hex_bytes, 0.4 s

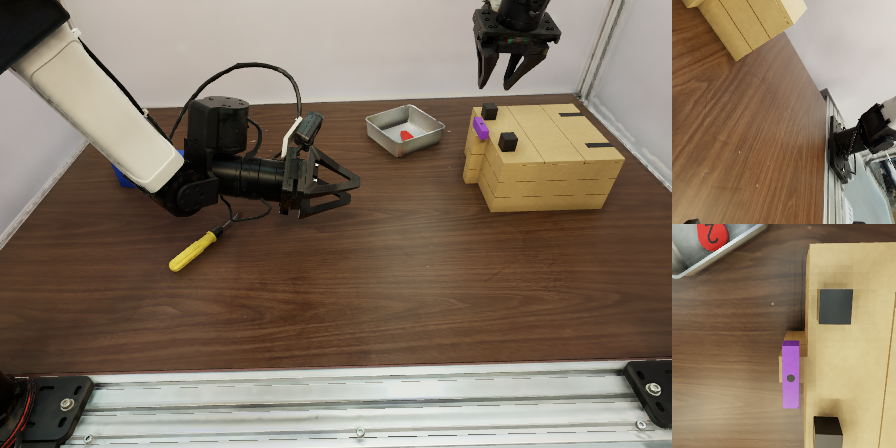R 228 263 613, -7 98 17, 100 7 1, 33. L 1 359 478, 98 21 3, 19 -82 -54, 63. Camera 454, -2 66 75, 100 3 0

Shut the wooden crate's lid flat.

7FF7FF8167FC7F57FDA258008008008008008004BE
